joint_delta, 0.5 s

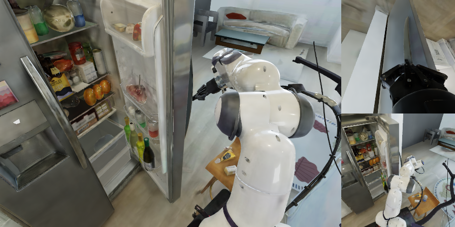R joints -46 23 -6 -94 52 112 -109, 559 -421 1145, 59 40 -70, -56 83 0, 0. Camera 33 238 1756, 55 -51 -66, -68 -74 0

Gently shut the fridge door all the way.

R570355517298496617534500
